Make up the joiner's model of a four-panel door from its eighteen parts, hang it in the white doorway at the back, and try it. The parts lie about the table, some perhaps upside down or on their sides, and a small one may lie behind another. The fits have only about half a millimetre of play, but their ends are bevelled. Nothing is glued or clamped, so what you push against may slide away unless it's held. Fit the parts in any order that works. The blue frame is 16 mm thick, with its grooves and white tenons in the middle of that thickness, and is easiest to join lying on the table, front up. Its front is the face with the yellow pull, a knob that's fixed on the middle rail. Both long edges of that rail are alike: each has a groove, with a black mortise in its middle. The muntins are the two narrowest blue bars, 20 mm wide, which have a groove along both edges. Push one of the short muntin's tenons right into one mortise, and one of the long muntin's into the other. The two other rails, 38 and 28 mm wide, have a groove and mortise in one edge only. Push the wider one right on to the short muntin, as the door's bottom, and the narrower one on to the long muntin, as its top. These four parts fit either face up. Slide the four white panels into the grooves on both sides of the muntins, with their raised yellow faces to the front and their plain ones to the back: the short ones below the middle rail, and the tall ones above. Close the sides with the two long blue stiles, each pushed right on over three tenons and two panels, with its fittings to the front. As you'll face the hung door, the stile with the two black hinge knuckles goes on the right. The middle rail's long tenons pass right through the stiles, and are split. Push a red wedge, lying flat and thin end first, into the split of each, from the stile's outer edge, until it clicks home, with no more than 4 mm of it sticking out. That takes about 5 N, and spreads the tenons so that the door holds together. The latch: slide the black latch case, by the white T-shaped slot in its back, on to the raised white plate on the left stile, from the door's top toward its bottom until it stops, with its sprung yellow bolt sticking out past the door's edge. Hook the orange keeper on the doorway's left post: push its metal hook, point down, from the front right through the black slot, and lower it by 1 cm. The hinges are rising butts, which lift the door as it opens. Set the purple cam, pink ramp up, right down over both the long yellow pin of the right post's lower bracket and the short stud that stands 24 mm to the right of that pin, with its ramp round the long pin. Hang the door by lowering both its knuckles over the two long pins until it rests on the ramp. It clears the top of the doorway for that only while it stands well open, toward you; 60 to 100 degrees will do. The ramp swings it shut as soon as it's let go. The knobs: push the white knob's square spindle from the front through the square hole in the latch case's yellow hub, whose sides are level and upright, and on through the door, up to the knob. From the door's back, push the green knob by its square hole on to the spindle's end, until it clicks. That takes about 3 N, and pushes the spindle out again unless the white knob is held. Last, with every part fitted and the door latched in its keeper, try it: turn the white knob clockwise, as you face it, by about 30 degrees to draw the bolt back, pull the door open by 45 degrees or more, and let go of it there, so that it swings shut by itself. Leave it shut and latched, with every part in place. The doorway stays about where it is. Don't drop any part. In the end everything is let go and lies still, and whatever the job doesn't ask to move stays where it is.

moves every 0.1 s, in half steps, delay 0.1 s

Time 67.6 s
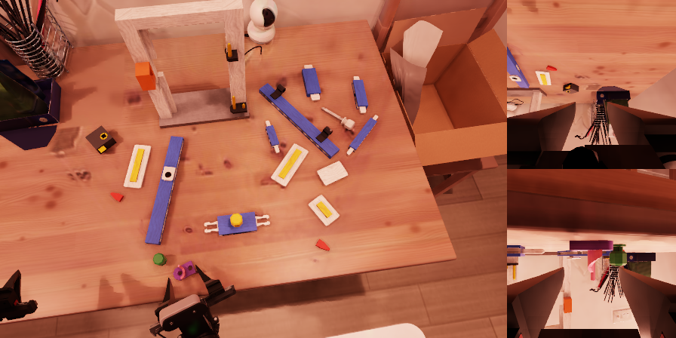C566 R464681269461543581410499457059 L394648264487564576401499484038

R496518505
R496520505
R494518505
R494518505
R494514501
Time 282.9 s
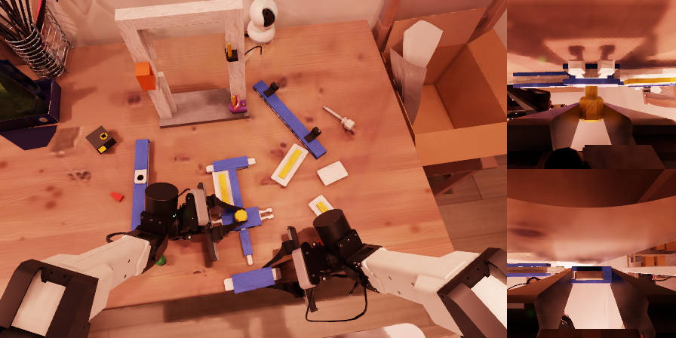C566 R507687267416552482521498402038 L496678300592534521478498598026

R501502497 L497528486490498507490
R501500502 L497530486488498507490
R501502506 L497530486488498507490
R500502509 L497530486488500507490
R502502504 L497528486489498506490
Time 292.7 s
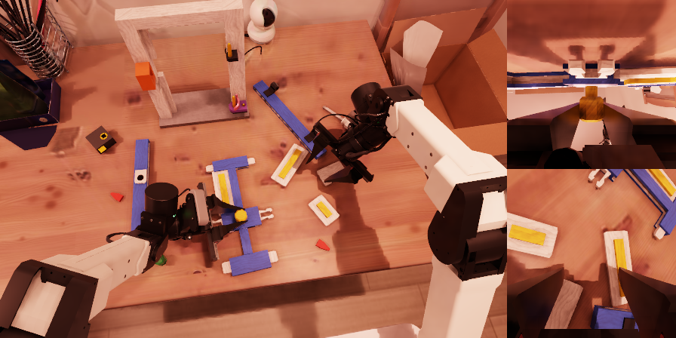C566 R538675324447583484430468564059 L496678300591534522478497598026

R531510508473534483500 L497528486488498507490
R533510507473534483500 L497530486488498507490
R531514504473532483500 L497530486488498507490
R530516500475528484500 L497530486488498507490
R522514500480522488500 L497528486489498506490
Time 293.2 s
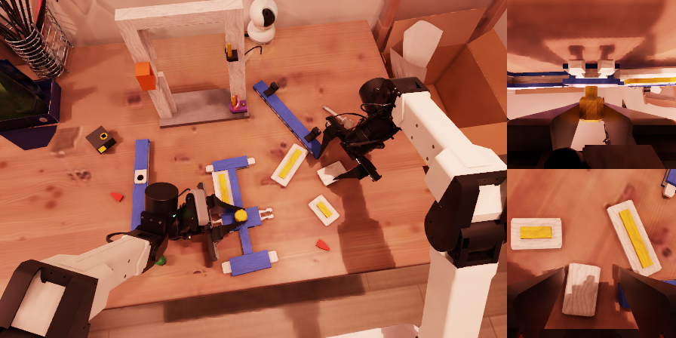C566 R544676326452586481447490584059 L496678300591534522478497598026

R515514499486514491500 L497528486489498506490
R510518497492508493500 L497528486489498506490
R507520496495506494500 L497528486488500507490
R506522499495506494500 L497528486488498507490
R506522499495506494500 L497528486489498506490
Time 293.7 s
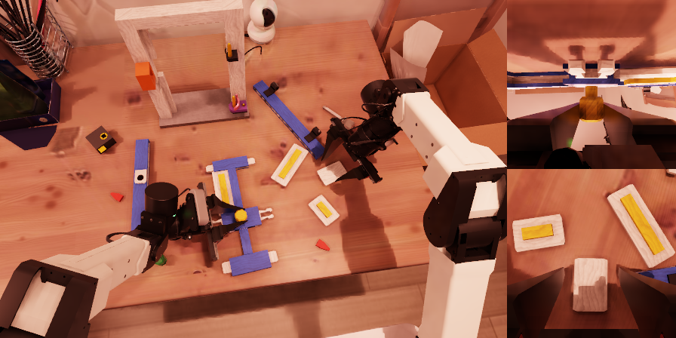C566 R546679326454586479455498589059 L496678300591534521478498598026

R506518499495504496500 L497528486489498506490
R505512497 L497528486489498506490
R505508497 L497528486489500506490
R505508497 L497528486488500507490
R505506497 L497528486488498507490
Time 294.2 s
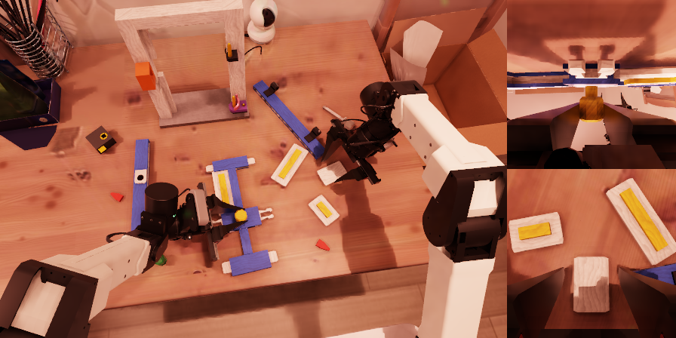C566 R547680326454586479457499590059 L496678300591534521478497598026

R505506497 L497528486489498506490
R504506498 L497528486489498506490
R501504497 L497528486489498506490
L497528486489498506490
L497528486489498506490
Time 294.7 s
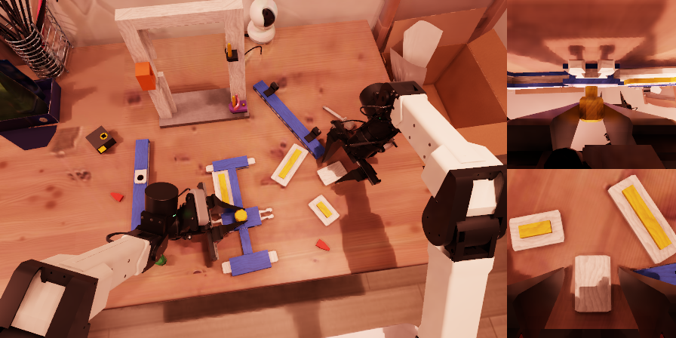C566 R547681326455587478457501590059 L496678300591534521478497598026

L497528486488498507490
R497508499 L497528486488498507490
R496518500500502500500 L497528486488498507490
R494522501 L497530486488498507490
R494522501 L497530486488498507490
R496514502 L497528486488498507490
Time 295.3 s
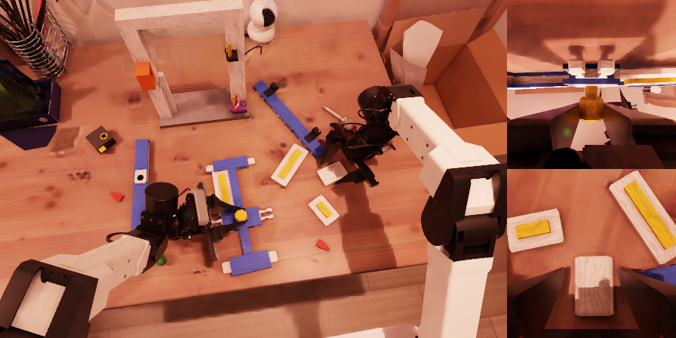C566 R547684325455587478458501591059 L496678300591534522478497598026

R496512502 L497528486488498507490
R496514500 L497530486488498507490
R496514500 L497530486488498507490
R496514500 L497528486489498506490
R498514501 L497528486489498506490
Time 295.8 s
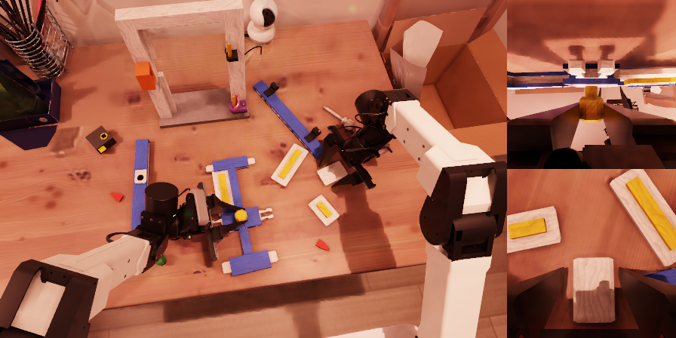C566 R546686325455587478458501591059 L496678300591534521478497598026

R498510501500500500460 L497528486489498506490
R498506501500500500460 L497528486488498507490
R498502501501500502460 L497528486488498507490
R498502501501500502460 L497528486488498507490
R498502501500500500460 L497530486488498507490
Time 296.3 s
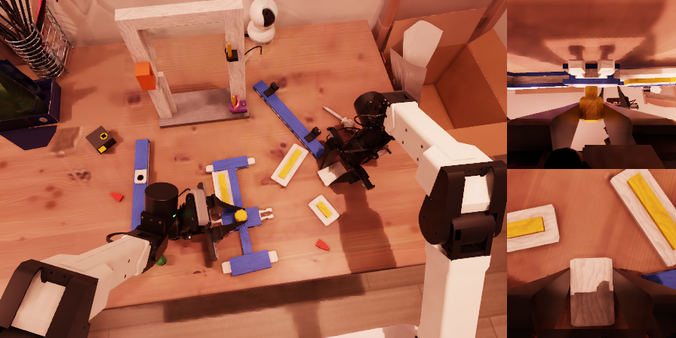C566 R546688325455587478458501591043 L496678300591534522478497598026

R498502501500500500460 L497530486488498507490
L497528486488498507490
L497528486488498507490
L497530486488498507490
L497530486488498507490
L497528486489498506490
L497528486489498506490
L497528486489498506490
L497528486488498507490
L499512494495500503490
L501496502500500500490
L500500500498500501515
L499502498498500501515
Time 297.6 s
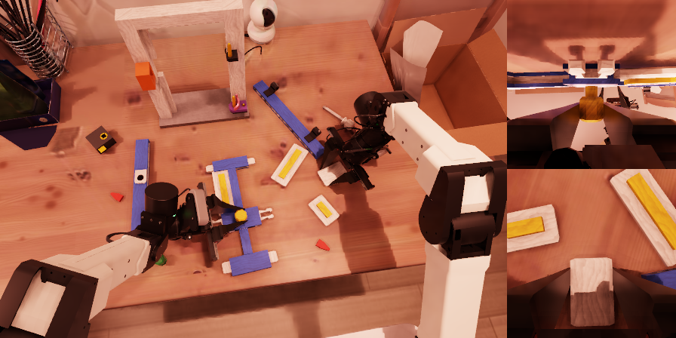C566 R546688325455587478458502591043 L496679300591534522478497597026

L501502497500502500512
L506488499504504495500
L506486499504504495500
L504484500504504495500
L504486500503504496500
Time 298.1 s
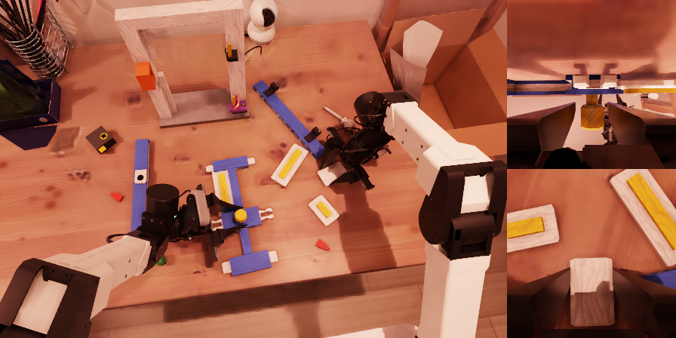C566 R546688325455587478458502591043 L495681299590537522476499597039

R500474500 L494464497
R502446499 L483444493
R501422497505494504490 L479444495488508502500
R503412496508488507490 L481458499474512507500
R488436495516478514490 L485466490462516509500
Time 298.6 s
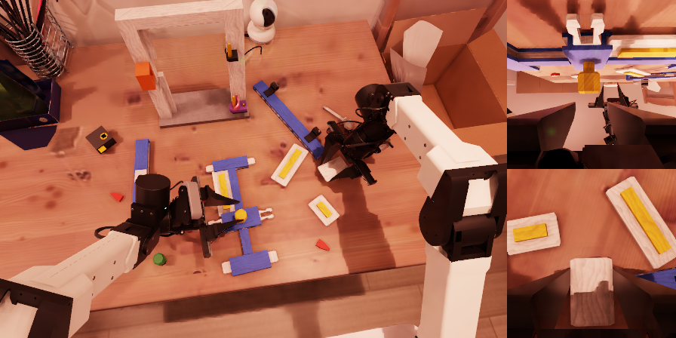C566 R545680326455587479456499590043 L493670300591537519480501598039

R477464490521472518490 L489466479457518509500
R469480492524470519490 L488454468455518505494
R468482494526470520490 L486444460454518502494
R481482499519480515490 L490460469468512499500
R480482497519480515490 L508472469474508498500
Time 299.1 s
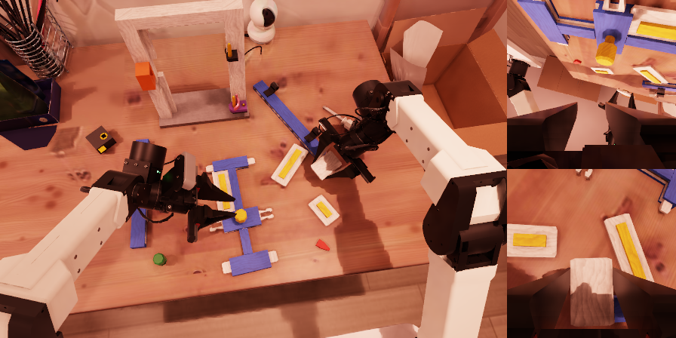C566 R539676325449584482440481578043 L490659298590543496491528595034

R477484494525474516490 L526474468477508499500
R469482492529470521490 L538486473483506498500
R469480493530468523490 L542506480490502498500
R471480493532470522490 L526510493
R470480491531470520490 L510500502
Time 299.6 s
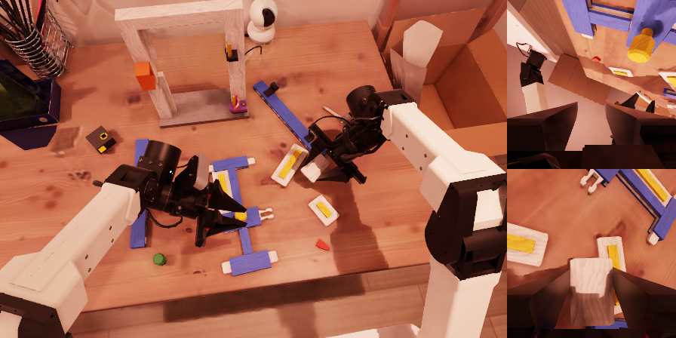C566 R533676323442580484430461559043 L497657292590541486496540592034

R470478491532468522490 L497498504
R470478491532468522490
R473478487534470521490
R472476485534470521490
R472474485534470523490
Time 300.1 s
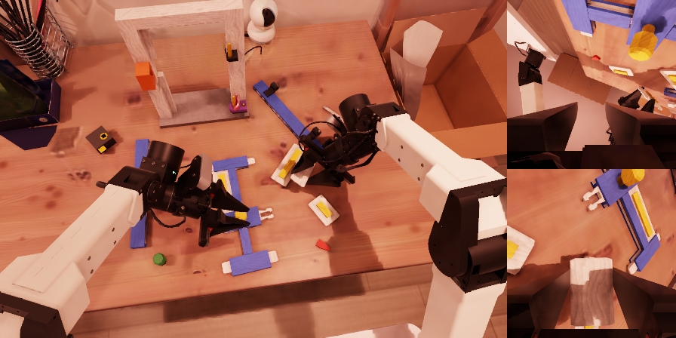C566 R527675320435575486426441532043 L498656292590541487495540592034

R472476485534470523490
R474476484536470522490
R474474484536470522490
R475474484536472522490
R475474482534472523490
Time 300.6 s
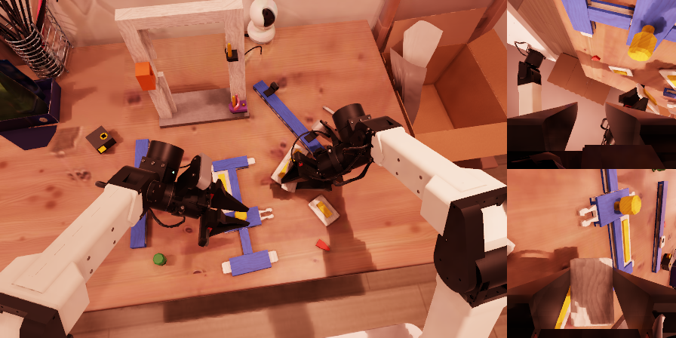C566 R520674315428568487431428500043 L497656292590541487495540592034

R476472481536472522490
R477472478537472523490
R479472477537472523490
R479472477537472523490
R478472475537472523490
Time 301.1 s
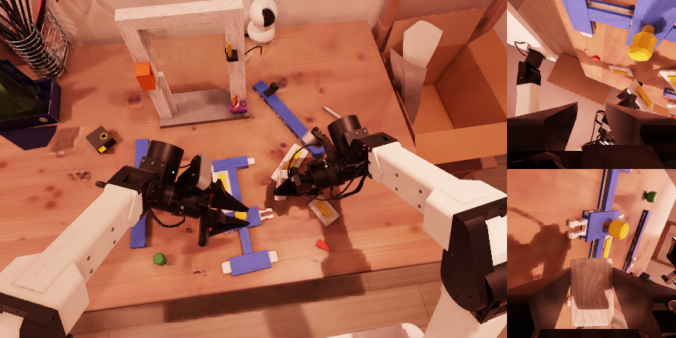C566 R515673309422561487445423469043 L497656292590541487495540592034

R480472474537472523490
R482472474538472525490
R483470473538474525490
R482470471538474525490
R482470471538474525490
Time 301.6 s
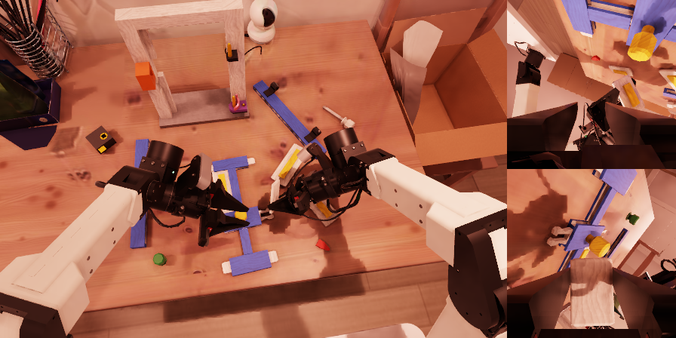C566 R511671303417553485465427441043 L497656292590541487495540592034

R486470469538474525490
R488470468539476527490
R489470470538478525490
R489472474533480523490
R492472480528484519490
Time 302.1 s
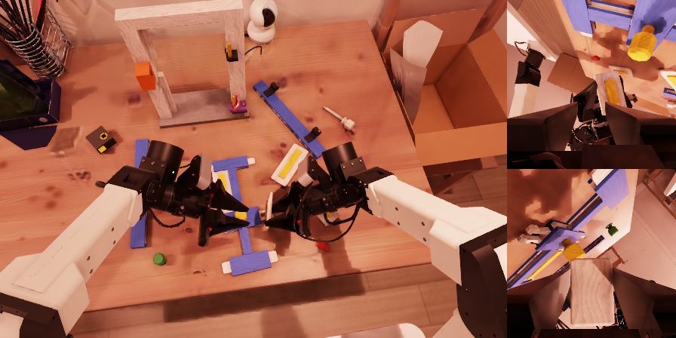C566 R507669295413545482487442420043 L497656292590541487495540592034

R495476487518490513490
R497476490515492512490
R498478488515490515490
R498476483516488514490
R498476483517488516490
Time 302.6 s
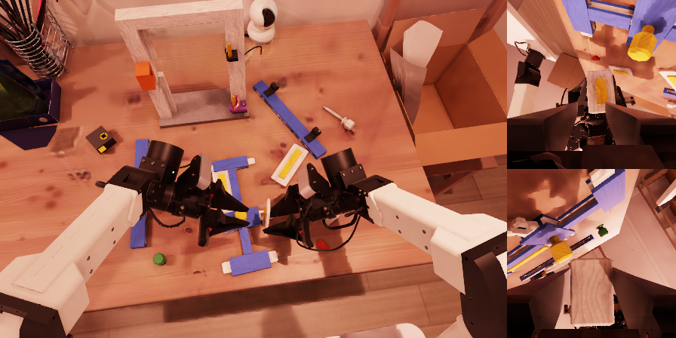C566 R506668292411541480497451413043 L497656292590541487495540592034

R496476484516490514490
R498478492513494511490
R498478496507496510490
R502480499504498507490
R502482499504498507490
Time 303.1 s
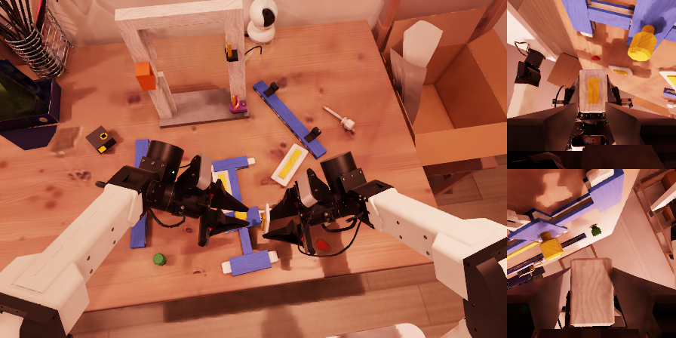C566 R506667290410539479503457410043 L497656292590541487495540592034

R502482499504498507490
R502482499504498507490
R502486499
R502492499
R500496500
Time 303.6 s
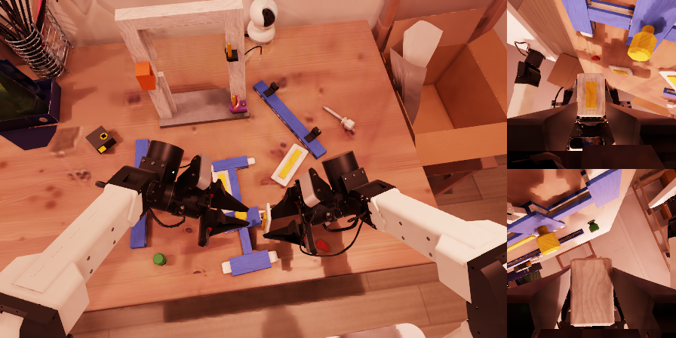C566 R506665289410537479504459409043 L497656292590541487495540592034

hold
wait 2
L512504498
L522510495499500498500
L529514494
L525512496
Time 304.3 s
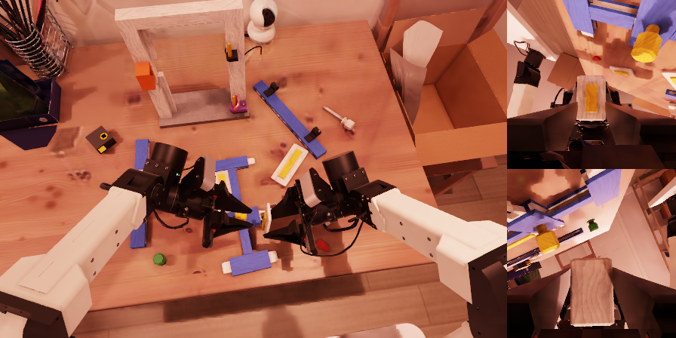C566 R506665289409537479505459409043 L500658292590541487495541591034

L520510499
L518508500
L516508501501500497500
L515508499
L512508498
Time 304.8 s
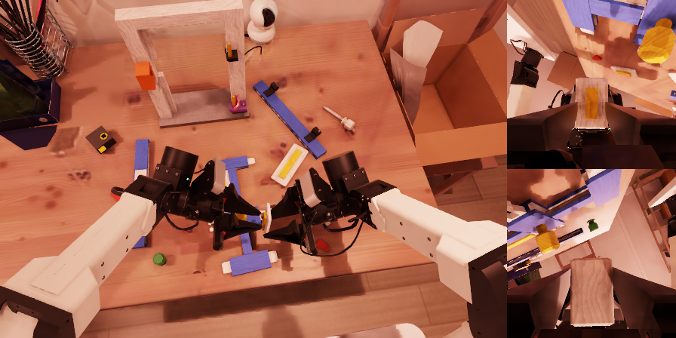C566 R506665289409537479505459409043 L504659291591540487495540591034

L514508497
L511506499
L508506498
L504506500500500500467
L504506498500502500467
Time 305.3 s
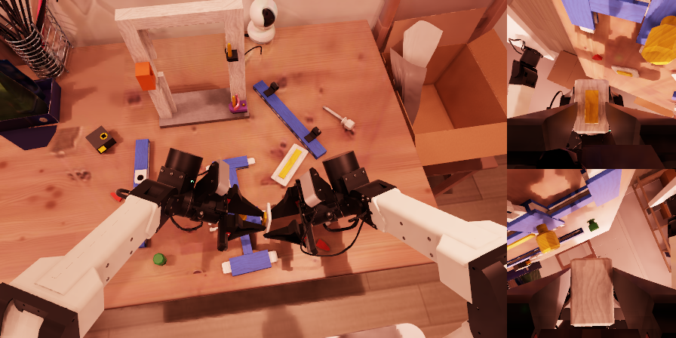C566 R506665289409537479505459409043 L506660291591539487495541591027

L504504498500502500481
L504504498500502500486
L504504498500502500486
L504502498500500500486
hold
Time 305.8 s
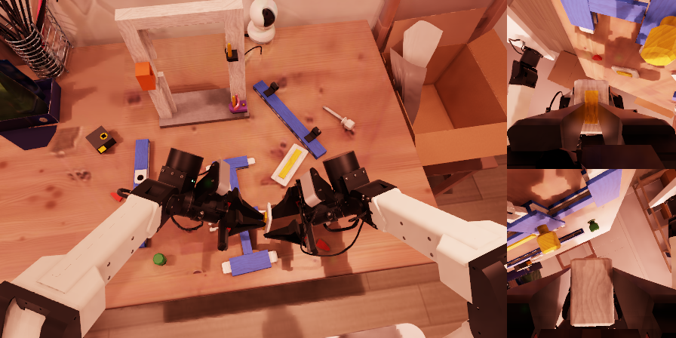C566 R506665290410537479504459409043 L506660291591539487496540591015

hold
hold
hold
R499498498500500500514
R499498498500500500513
R498498501500500500511
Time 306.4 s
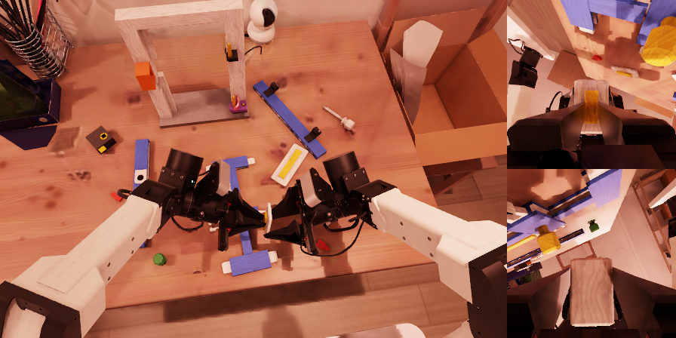C566 R506665289409537479505459409048 L506661291591540487496541591015

R504506503 L494498505
R506506503 L492498506
R505508502 L495498503
R504506503 L498496501
R522498507
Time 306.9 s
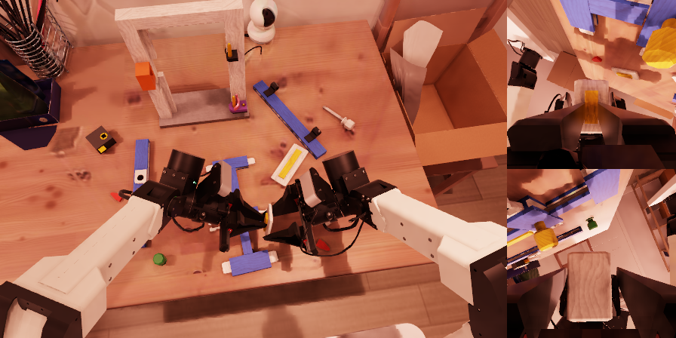C566 R506664289409536479505459409054 L506661291591540487495541591015

R544488511
R543496500508496498500
R532506483518488500500
R505524466529482499500 L488496504494498505490
R492540459534482496500 L477494508488494511490
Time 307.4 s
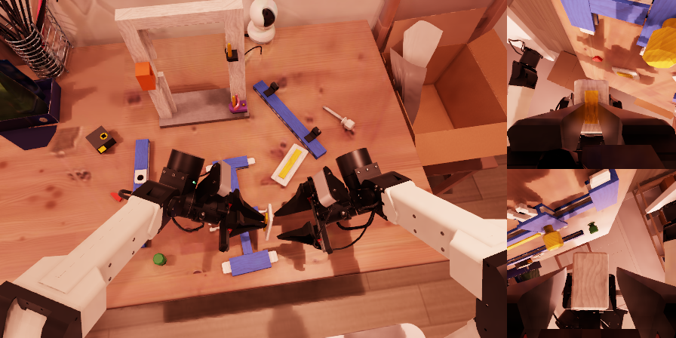C566 R513665289411539478507464407054 L506660291591540487495541591015

R482544457538482496500 L480500506478488518490
R480542463539484497500 L488510504470484525490
R482542466538486498500 L494512501467482528490
R483542468535486497500 L491512500467482528490
R485538481524492499500 L488512499467482528490
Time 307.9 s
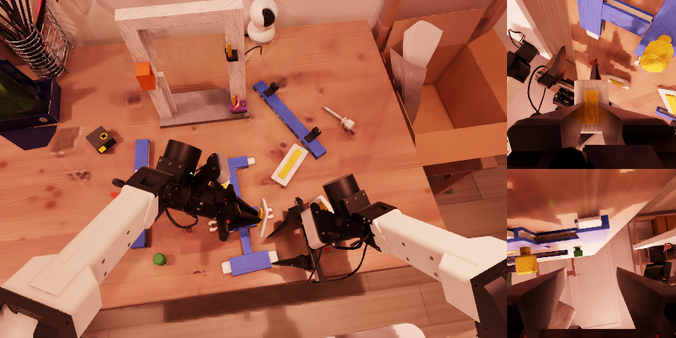C566 R509675278415548478519489402054 L503659293586550488480555581015

R485534490516496501500 L487512498467480528490
R490520498507498501500 L486510494468480530490
R496508500 L486508494468480530490
L482508491470478529490
L481508490471478531490
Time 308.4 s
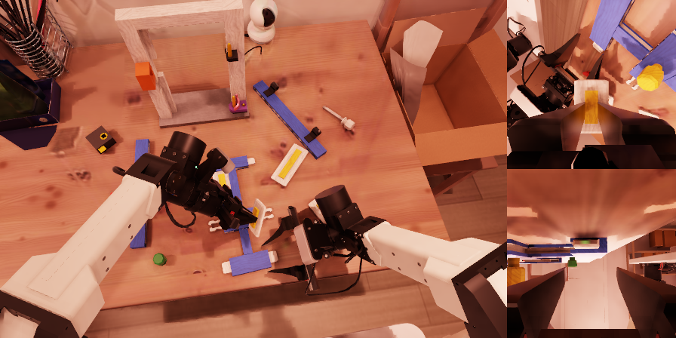C566 R507680276416550479522497403054 L500659292576563486457565563015

L478506489471478531490
L478502489471478531490
L475512486472478533490
L475516486475478534490
L473524487475476534490
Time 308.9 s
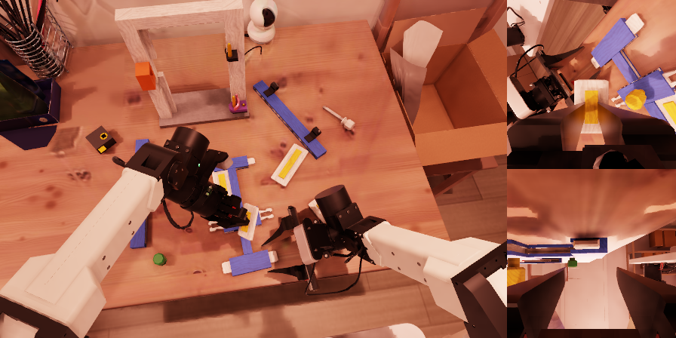C566 R507680276416550479522497403054 L496659290563576483434564540015

L473528487475476534490
L470534486477476534490
L470534486477476534490
L468536487478476536490
L467536485480476535490
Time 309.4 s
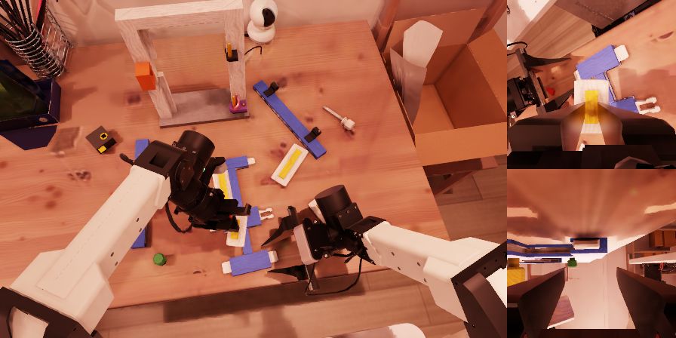C566 R507680276416551479522497403054 L490665287548585479416551516015

L466534486481476537490
L465532485481476537490
L462532484484476538490
L462528484485476540490
L460528485486478541490
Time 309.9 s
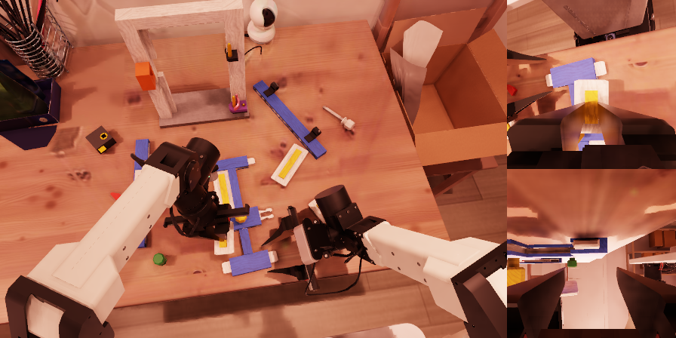C566 R507680276416551479522497403054 L484671284529592473404529494015

L460528485486478541490
L464530487491480534490
L470532491493486526490
L477530494495490521490
L484524495498494517490
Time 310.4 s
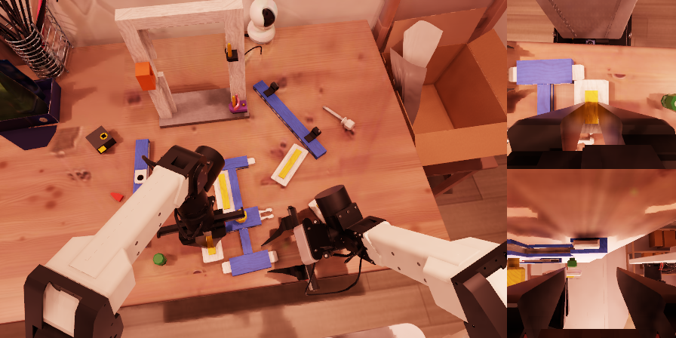C566 R507680276416551479522497403054 L478677282513594468403506479015

L489520497499496512490
L493520499499500507490
L491520500
L490520498
L491520500
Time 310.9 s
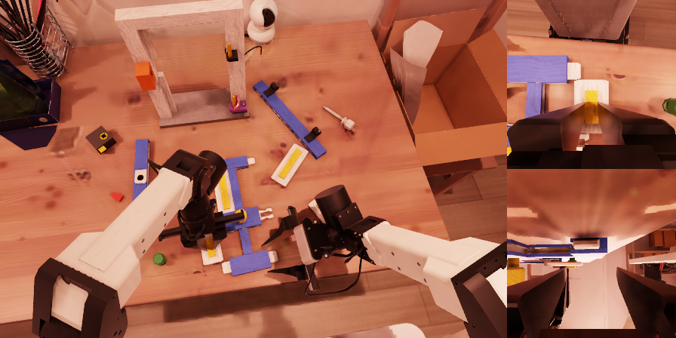C566 R507680276416551479522497403054 L477681281511594468403503476015

L491520500
L491514500
L491506500
L491504500
L490504498
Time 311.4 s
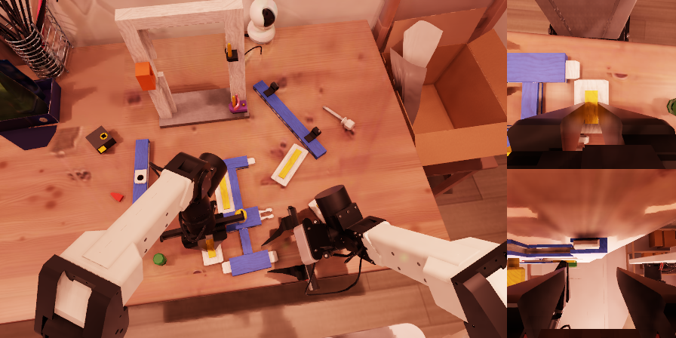C566 R507680276416551479522497403054 L477683281511594468403503476015

L490504498
L490504498
L493504499
L495502498
hold
hold
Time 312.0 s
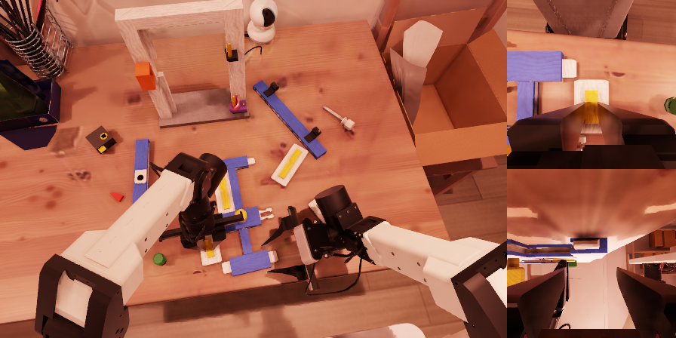C566 R507680276416551479522497403054 L476684281509594468403501477015

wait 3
R496510502
R494520501
R491522500
R491520500
R494520501
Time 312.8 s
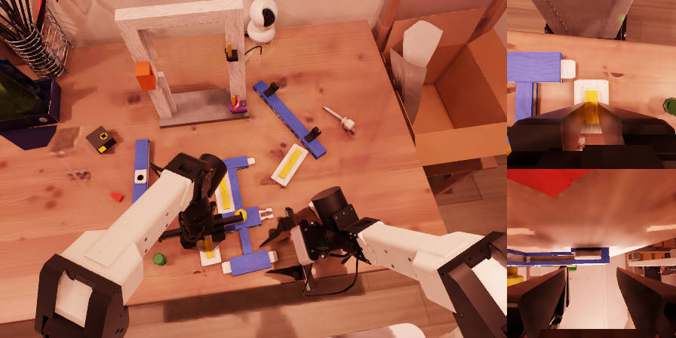C566 R506683276416550479523498403054 L476684281508594467403500477015

R496520500
R497514499
R499510498
R500508500
R500506500500502500460
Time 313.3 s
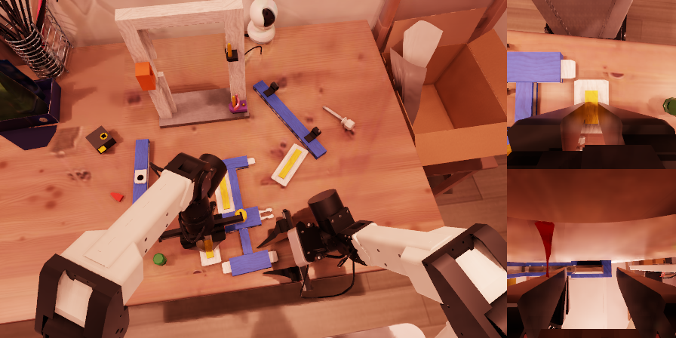C566 R505686276416550479523498403054 L476684281508594467403500477015

R500504500500502500460
R502504499500502500460
R502504499499500498463
R502502499499500498463
R502504499499500498463
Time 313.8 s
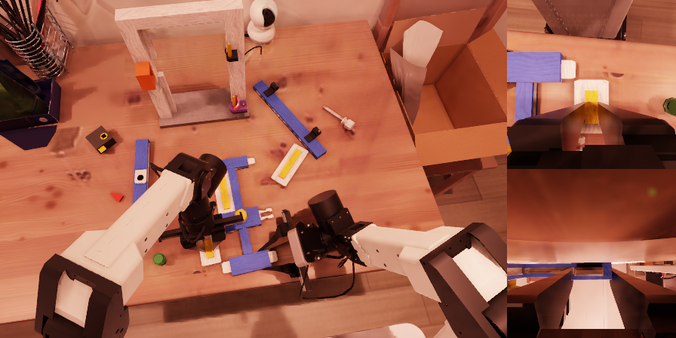C566 R505687276416550480523498403038 L476684281508594467403500477015

R504508500500502496490
R505514502501504493490
R509520504502506490490
R509518504502504490490
R507518505502504490490
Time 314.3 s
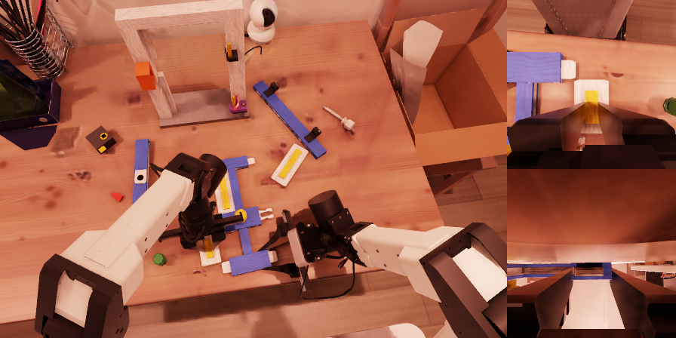C566 R505687276416550480522498403038 L476684281508594467403500477015

R507518505502504490490
R507516505502504490490
R507516505502504490490
R507518505502504490490
R507516505503504492490
R507516505503504492490
R507516505503504492490
R508518503502504490490 L501504502
R510518502502504490490 L499510503503500501490
R510518502502504490490 L506508503
